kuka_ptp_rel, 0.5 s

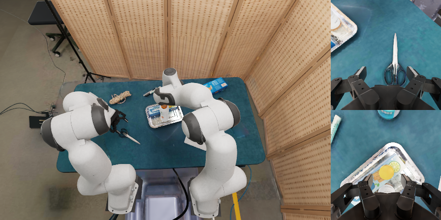R joints 19 24 4 -115 -2 140 -1, 558 -19 106, 0 0 -100, -35 -94 0, 60. L joints 14 12 6 -142 -32 124 117, 366 294 72, -23 -52 -82, -89 45 -4, 85. Camera -87 -29 1203, 46 3 -88, 4 -100 -1

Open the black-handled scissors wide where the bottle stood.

R: PTP_REL {A1 -1.02, A2 -4.17, A3 0.26, A4 3.81, A5 0.48, A6 -7.91, A7 -1.18}
L: PTP_REL {A1 -0.53, A2 0.18, A3 0.94, A4 -0.95, A5 5.15, A6 3.33, A7 -0.14}
L: GRIP(84.6)
